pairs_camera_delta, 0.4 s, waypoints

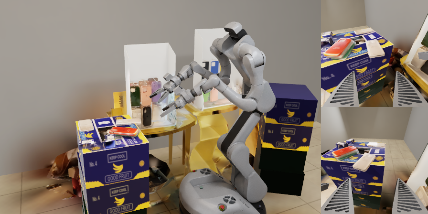R -42 -58 2192, -74 64 -21, -49 -30 82, 119. L 18 37 2022, -80 52 29, 12 -34 93, 105. Base. Camera 815, 0 -94 -34

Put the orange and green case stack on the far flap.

L: rotation rx=+0.1 ry=+0.0 rz=+0.0 grip=+1 | base forward=+17 left=+11 turn_left=-0.4
